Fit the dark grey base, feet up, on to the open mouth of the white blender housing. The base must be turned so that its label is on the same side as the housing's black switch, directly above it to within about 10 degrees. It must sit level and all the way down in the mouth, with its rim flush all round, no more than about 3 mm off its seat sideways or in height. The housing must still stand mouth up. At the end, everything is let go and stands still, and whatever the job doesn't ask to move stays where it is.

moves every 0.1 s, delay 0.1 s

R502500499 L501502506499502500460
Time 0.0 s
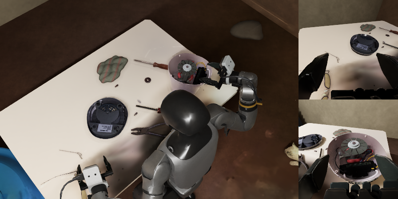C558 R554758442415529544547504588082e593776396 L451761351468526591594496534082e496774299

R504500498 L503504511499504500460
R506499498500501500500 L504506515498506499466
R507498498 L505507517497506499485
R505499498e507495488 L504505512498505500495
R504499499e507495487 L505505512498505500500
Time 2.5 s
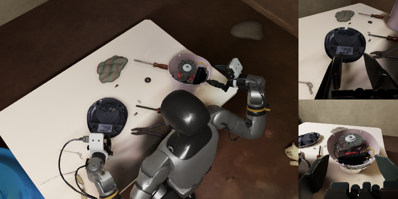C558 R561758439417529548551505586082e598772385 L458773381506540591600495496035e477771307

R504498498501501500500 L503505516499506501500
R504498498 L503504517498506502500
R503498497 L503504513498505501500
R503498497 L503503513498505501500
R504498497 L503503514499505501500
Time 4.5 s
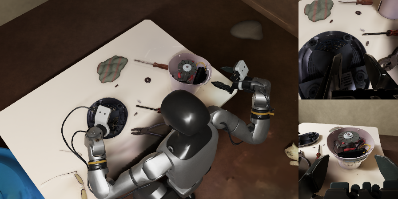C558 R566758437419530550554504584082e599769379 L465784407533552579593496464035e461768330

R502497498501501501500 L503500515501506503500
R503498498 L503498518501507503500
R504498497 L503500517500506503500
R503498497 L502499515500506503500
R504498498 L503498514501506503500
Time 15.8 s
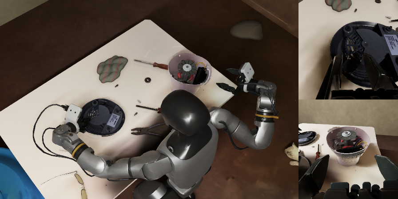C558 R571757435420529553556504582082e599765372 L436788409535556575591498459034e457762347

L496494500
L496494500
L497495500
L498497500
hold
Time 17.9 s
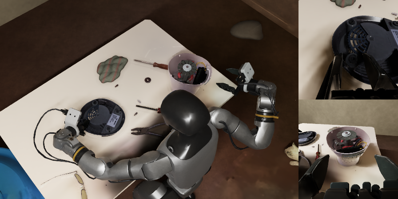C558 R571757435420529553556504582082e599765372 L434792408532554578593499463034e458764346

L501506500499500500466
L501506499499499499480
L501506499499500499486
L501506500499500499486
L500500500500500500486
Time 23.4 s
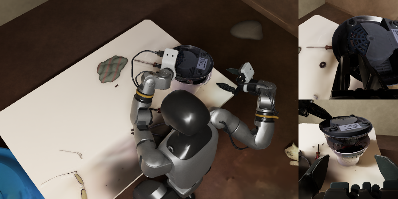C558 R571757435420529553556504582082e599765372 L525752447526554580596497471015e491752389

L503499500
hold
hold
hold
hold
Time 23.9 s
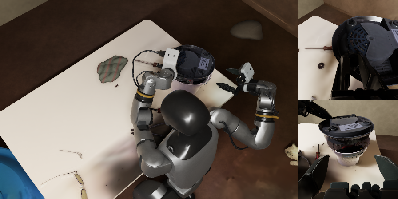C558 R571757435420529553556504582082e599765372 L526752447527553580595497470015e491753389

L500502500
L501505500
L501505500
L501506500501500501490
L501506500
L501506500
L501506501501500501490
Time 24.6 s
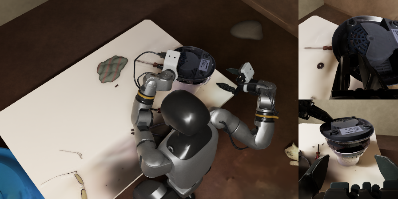C558 R571757435420529553556504582082e599765372 L526754447527553581595498470015e491754389

L502507501
L501506500e495501499
L500506500e494501498
L500507500
L503506499
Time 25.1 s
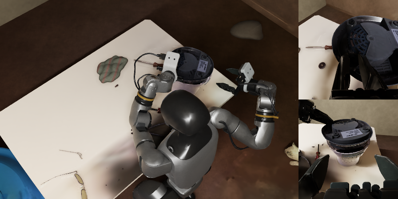C558 R571757435420529553556504582082e599765372 L526757447525552581596499470015e490756388

L502507499
L500507500
L500506500
L500506500
L500507500
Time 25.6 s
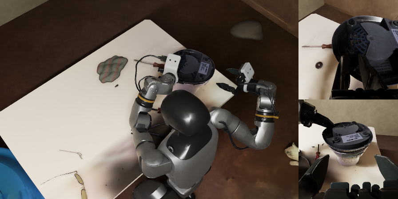C558 R571757435420529553556504582082e599765372 L527759447526553581595499470015e490758388

L499506500
L499505501
L500506500
L499506501
L499503500
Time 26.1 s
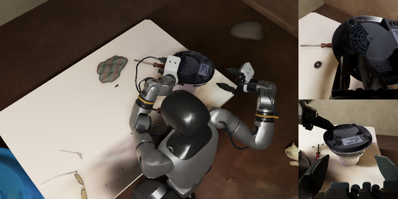C558 R571757435420529553556504582082e599765372 L527761447526552581595499470015e490760387

L499504500
L499504500
L499504500
L499504500
L498503499
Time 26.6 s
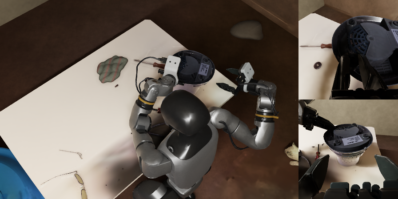C558 R571757435420529553556504582082e599765372 L527761447527551582595499470015e490760387

L500500500500500500490
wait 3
L500500500500500500520
L500500500500500500520
L500500500500500500515
L503499499
L503499499
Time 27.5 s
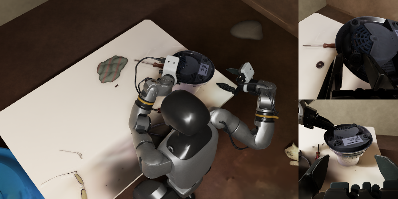C558 R571757435420529553556504582082e599765372 L525762447524552582596500472032e490760387

L503500499
L503499499
L503492499
L503485499
L501474495504500498533
L492468494508498498532
L488470490509497498520
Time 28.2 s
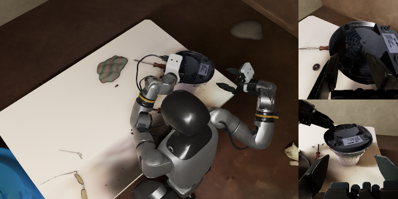C558 R571757435420529553556504582082e599765372 L528755445529549582595498468061e491757388

L488475488508497498500
L492485492505498499500
L492493497503497500500
L492497501501497501500
L492498502501497501500
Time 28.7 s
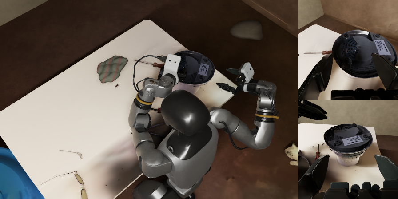C558 R571757435420529553556504582082e599765372 L527749442531543585594498467065e489757388

L492499503501497500500
L492499503501496500500
L494499502501497501500
L496499501
hold
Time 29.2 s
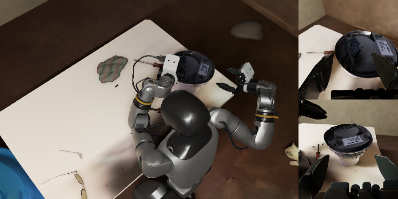C558 R571757435420529553556504582082e599765372 L526749442529542586595498469065e489757388

hold
hold
hold
hold
hold
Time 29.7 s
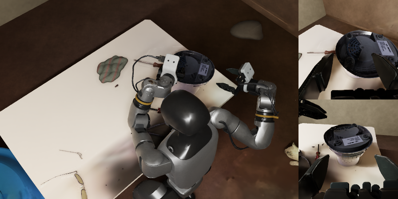C558 R571757435420529553556504582082e599765372 L526749442528542586595499469065e489757387

hold
hold
hold
hold
hold
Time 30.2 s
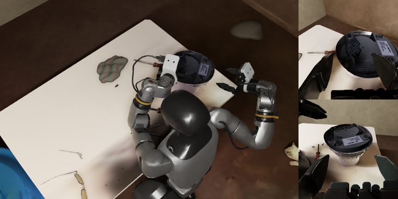C558 R571757435420529553556504582082e599765372 L526749442528542586595499469065e489757387

hold
hold
hold
hold
hold
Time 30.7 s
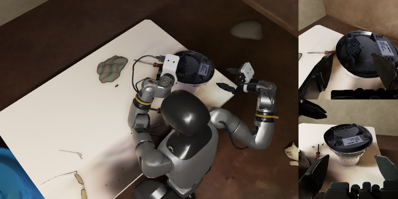C558 R571757435420529553556504582082e599765372 L526749442528542586595499469065e489757387

done
